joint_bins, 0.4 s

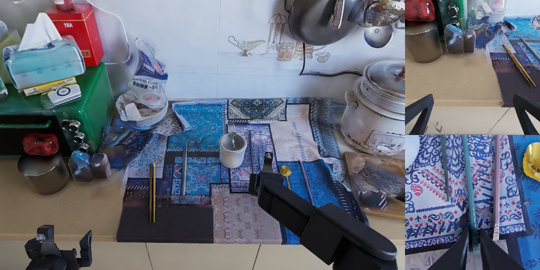R joints -56 27 72 -69 -72 -48 47, 599 -219 14, 48 -7 -88, -16 -99 0, 14. L joints -14 -17 16 123 24 -4 -44, 369 322 126, 94 -1 -35, 0 -100 2, 99. Camera -2 -21 872, 70 1 -71, 1 -100 1

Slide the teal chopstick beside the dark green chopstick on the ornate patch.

130 127 128 132 127 131 125 36 128 128 128 128 128 128 128 253
